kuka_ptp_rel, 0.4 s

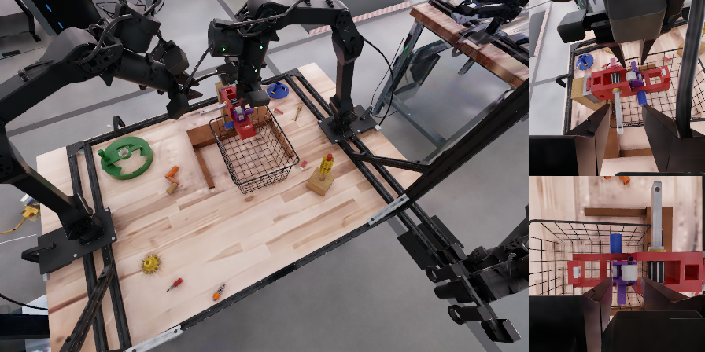R joints -8 103 115 -86 4 -7, 64 -90 266, 10 25 -96, 100 -3 9, 25. L joints 12 94 105 -55 5 23, 79 24 335, 8 -72 -69, -96 12 -24, 29. Camera -445 102 774, 44 -23 -87, -46 -89 1

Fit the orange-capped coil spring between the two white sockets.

R: GRIP(24.3)
L: PTP_REL {A1 -8.15, A2 0.92, A3 1.66, A4 -1.64, A5 -0.49, A6 10.42}
L: GRIP(29.8)
